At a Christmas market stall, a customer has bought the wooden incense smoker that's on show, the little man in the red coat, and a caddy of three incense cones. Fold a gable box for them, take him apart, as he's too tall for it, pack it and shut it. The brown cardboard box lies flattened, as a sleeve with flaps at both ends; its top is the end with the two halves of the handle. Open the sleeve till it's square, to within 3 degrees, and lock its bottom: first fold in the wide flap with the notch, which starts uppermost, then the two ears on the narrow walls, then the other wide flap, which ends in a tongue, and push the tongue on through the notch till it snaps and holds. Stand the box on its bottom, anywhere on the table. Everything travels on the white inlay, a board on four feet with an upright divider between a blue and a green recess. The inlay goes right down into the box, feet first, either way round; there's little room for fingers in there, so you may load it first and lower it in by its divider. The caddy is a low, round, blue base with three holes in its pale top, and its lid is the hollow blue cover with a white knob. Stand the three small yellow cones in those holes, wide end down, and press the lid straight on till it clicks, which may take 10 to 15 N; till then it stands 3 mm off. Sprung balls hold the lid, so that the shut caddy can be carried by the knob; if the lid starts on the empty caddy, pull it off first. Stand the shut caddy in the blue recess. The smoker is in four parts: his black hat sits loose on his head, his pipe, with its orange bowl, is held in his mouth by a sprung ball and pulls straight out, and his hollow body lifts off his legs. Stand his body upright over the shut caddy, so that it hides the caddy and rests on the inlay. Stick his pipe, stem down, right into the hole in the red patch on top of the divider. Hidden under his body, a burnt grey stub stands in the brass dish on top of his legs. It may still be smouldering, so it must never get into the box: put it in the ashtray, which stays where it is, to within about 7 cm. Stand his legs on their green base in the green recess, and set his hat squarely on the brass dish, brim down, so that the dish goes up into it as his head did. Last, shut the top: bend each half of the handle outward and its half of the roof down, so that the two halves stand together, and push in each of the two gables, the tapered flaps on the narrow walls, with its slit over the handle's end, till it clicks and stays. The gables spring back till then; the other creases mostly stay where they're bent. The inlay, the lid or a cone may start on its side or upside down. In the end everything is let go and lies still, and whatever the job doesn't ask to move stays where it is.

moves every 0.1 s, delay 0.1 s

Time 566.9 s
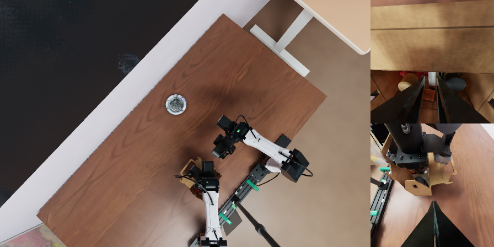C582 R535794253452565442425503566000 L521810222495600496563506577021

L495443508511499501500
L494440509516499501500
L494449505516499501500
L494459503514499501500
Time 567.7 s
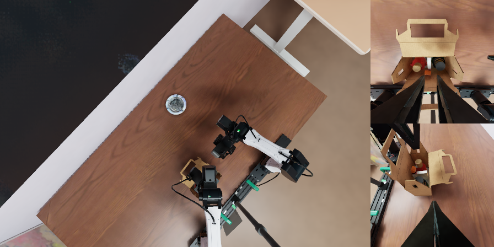C582 R535794253452565442425503566000 L520786224495599512563494577021

L497495499
L497495499
L498495499
L499496499
L500498500
hold
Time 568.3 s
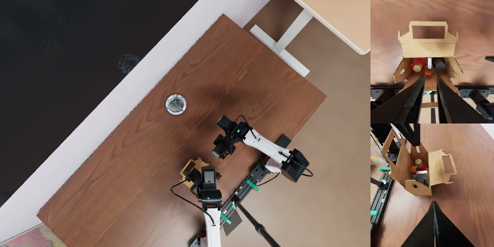C582 R535794253452565442425503566000 L519785224495599514563493577021

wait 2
L497496496499505499500
L493492492498510498500
R498505501500499499500 L487484483499523494508
R496511502500497498500 L483478477500534491508
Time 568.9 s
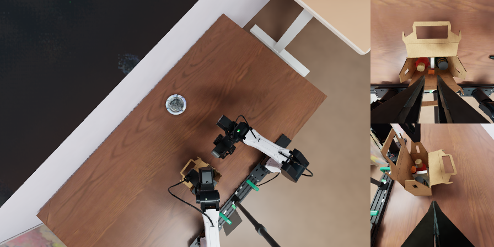C582 R535794253452565442425503566000 L517784222496599511566494575023

R491527505500493495500 L483479472505545488510
R487541509500489492500 L487482472510553486506
R483545505502488493500 L493489472516557487509
R481544501504488496500 L498494474521559487506
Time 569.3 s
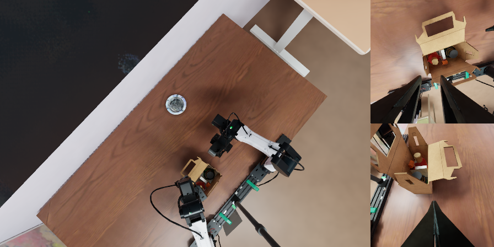C582 R533803254460567437422511561000 L507777211510599512586485548035

R481536491504492499500 L503501475526558490508
R481531486503496500500 L506507477530556492506
R483521479 L508511481535553497507
R487517473497501494500 L508514485539550500500
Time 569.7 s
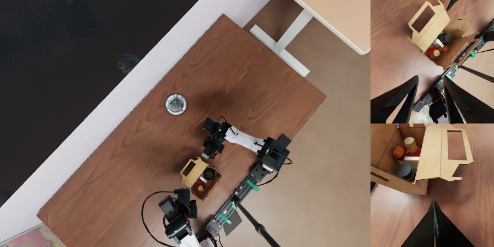C582 R525813251464569437416505553000 L504777201527593525596472498046

R487514472497502493500 L508518491539543504500
R486513473497503493500 L508522495538538506500
R493512482497503493500 L509524498533530506500
R499512491497504493500 L508524500528524505500
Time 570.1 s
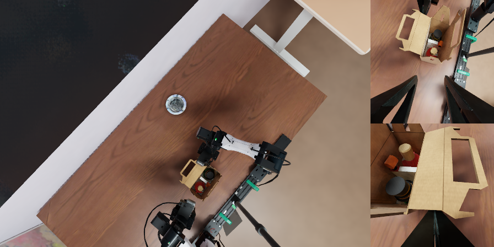C582 R519815243465569437415505552000 L503783195536583543588485455048

R502511497498503494500 L508518503521517503500
R503510497498502495500 L508512503516512501500
R503510497498501496500 L508511505512507499500
R503510497498500496500 L508514506509504497500
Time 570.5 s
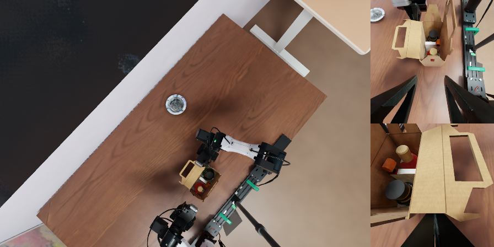C582 R519816242465569437416508554000 L503789194538577551580501440048

R502508497499500497500 L510528509508502493500
R501504499 L511540511509501490500
L516544512507501488500
L520542513506501487500
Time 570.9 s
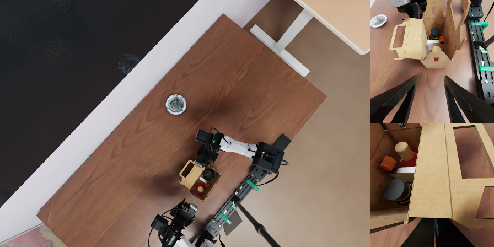C582 R520818241467570436417511554000 L503799197538573557578508438048

L523533516504500488500
L528527517502500488500
L525516511499499487500
L521510503497498487500
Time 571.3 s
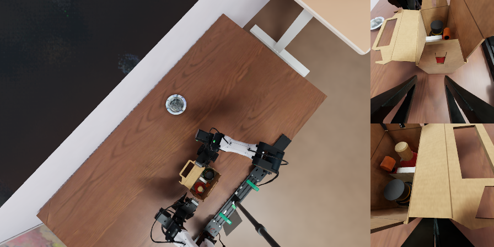C582 R520818241467570436417511554000 L505809202539569561577512437048

L515506501498498489500
L514505500499499490500
L514505500499500491500
L514505500499500491500
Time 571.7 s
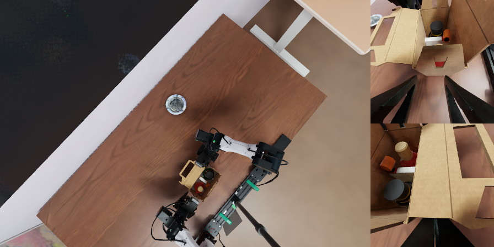C582 R520818241467570436417511554000 L506810203541568561578508438048

L511504500499500493500
L506501500500500496500
L503500500
hold
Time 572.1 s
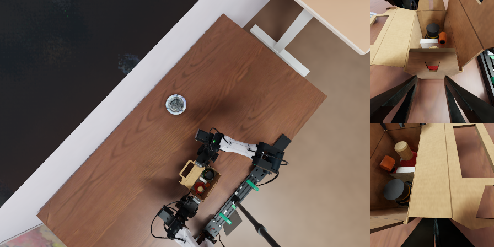C582 R520818241468570436417511554000 L509811203545566560579502438049

hold
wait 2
R501490499498497498500
R501480499497495496500
R497470499496492497500
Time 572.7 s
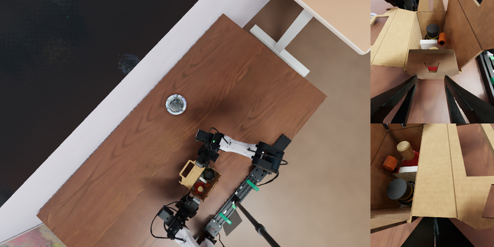C582 R522817240472570435417516553000 L509811203545566560579502438049

R492463501497490501500
R492460499495490503500
R492458497494490504500
R494460496495492507500
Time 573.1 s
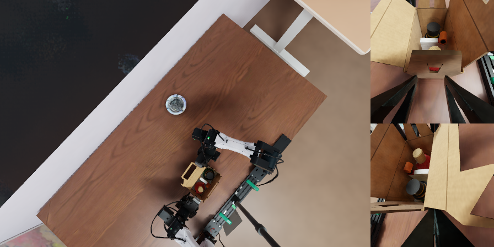C582 R524810240486570430415528545000 L510811202545566560579502438049

R496463495496495509500
R503469493497498507500
R506470491498499507500
R509470488498500508500
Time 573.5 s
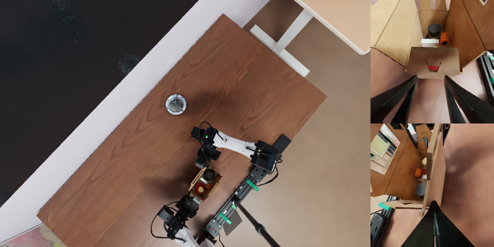C582 R525804239490568428413529540000 L510811203546566560579502438049

R513473485498500507500
R510480487498500504500
R505485491498500503500
R501487496498501503500 L498497498
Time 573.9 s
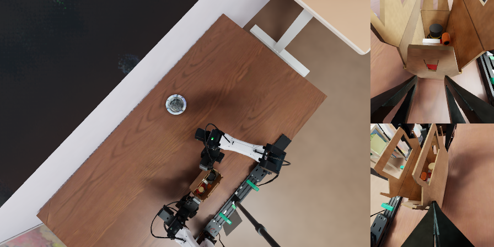C582 R528799237487568428412525540000 L510811203546566560579502438049

R500486500498502503500 L496494496
R497482509500504505500 L490484491
R494477516501505506500 L483475488502500502500
R502473526502508510500 L479464491501500508517
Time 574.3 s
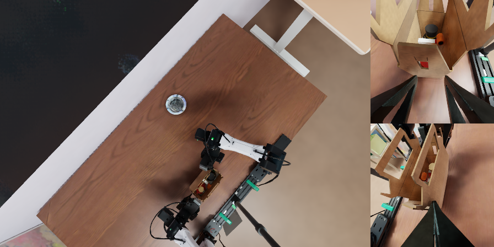C582 R528799238486568428412526541000 L511809199549565558579496438049

R509470533504510514500 L480458493499502512517
R510473524504507513500 L484468496499502513508
R517480515503506512514 L484468496496501514521
R520486509501506510506 L489469493492500512521
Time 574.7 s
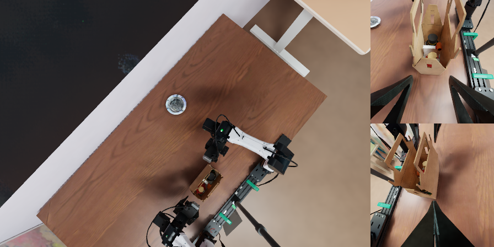C582 R531793248473569432415517551002 L508798198547568556578498437070

R521487510501506510500 L488468494492500513510
R517489503501505511500 L490475495493499512510
R515492495500503511508 L492482495493499509510
R514494491499503509508 L494486495494498507505
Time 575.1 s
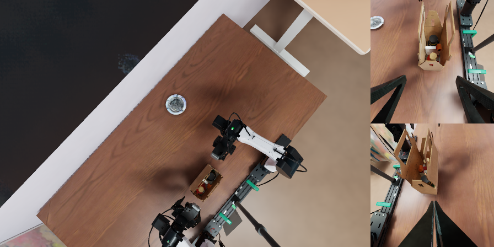C582 R538793250465568435418511556005 L506789196542575552577501437092

R511493492499503508500 L493487496495498506500
R509492494499502507500 L494489497496498506500
R506492495498502506500 L495491497497499506500
R504492496499502506500 L496493497498499505500
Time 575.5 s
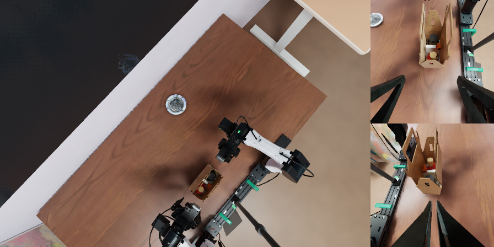C582 R542794248461566436419508558011 L506786196540577549578500437094

R505493495499502506500 L496493498499499504500
R506493495499502506500 L495493498499499504500
R506493495499502506500 L495493498499499504500
R503492497499502506500 L495494499499499504500
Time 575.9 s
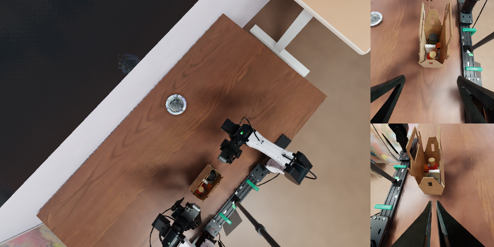C582 R544795247459565436420507559011 L506786196539578549578500437094

R501491498499501505500 L496496499499499504500
R500491499499501505500 L498497499
R500492499500501504500 L499499499
R500492499500501504500
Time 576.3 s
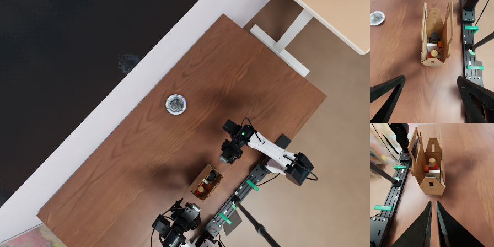C582 R544795246457564436420506560011 L504785195536580549578503438094

R499492499500501504500
R499493499500501503500
R500496499
hold
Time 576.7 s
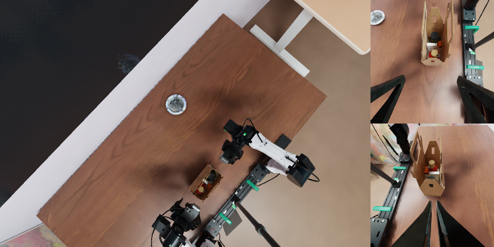C582 R544793246455563436420504560011 L504785195536580548578502438094

hold
hold
hold
L503502503
L506504505500502500500
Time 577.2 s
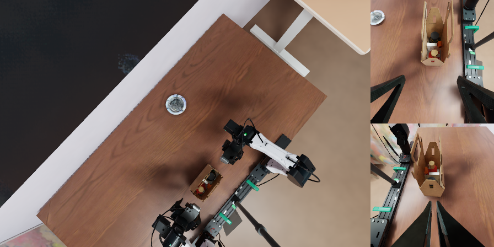C582 R544793246455562436420503560011 L505785195536580548578502438094

L514508511499503500500
L520514517497503501500
L526518521494501500500
L527519522491497500500
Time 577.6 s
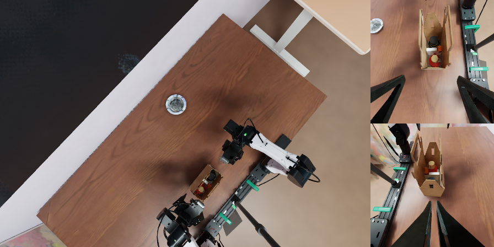C582 R544793246455562436420503560011 L509785201536580547573508432094

L526519522489494500500
L524519521487492501500
L514517511488491500500
L507522507487491502500
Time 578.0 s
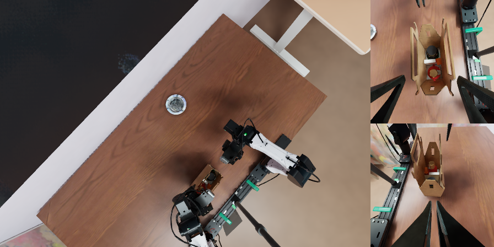C582 R544793246455562436420503560011 L519788210534584543571507430094

L504525508487493505500
L502523506489495505475
L496518502491495504475
L493513500494496504469
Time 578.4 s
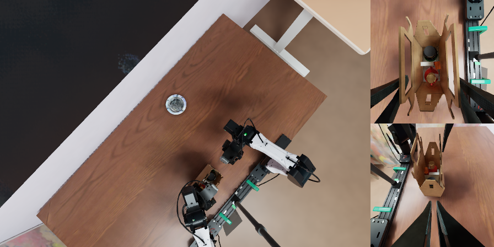C582 R544793246455562436420503560011 L522793213530589536573502432076

L494512501495497504481
L494513502495498503475
L494514503495499503484
L494515502495499504480
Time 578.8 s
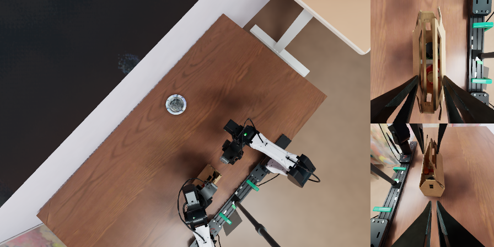C582 R544793246455562436420503560011 L521795213527591532575502434040

L495515502495499505487
L496516501495499505487
L496516500495499504492
L496514500496499503500
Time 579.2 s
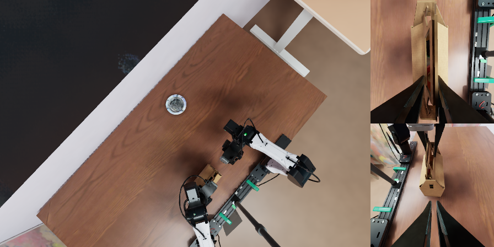C582 R544793246455562436420503560011 L521797214524593529575502433019

L497515499496499502495
L497517499496499502500
L498517498496499502500
L498516497496499501500
